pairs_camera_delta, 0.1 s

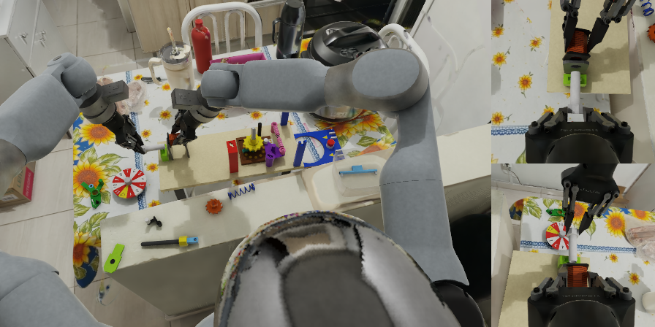R -211 -72 949, -55 33 77, -18 -95 27, 32. L -304 -44 962, 27 47 84, 21 83 -52, 25. Camera 1019, 0 -53 -85

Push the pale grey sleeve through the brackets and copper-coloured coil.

R: position x=-1 y=+3 z=+3 rotation rx=+0.1 ry=-0.2 rz=-0.1 grip=-32 | L: position x=+0 y=+0 z=+0 grip=-25
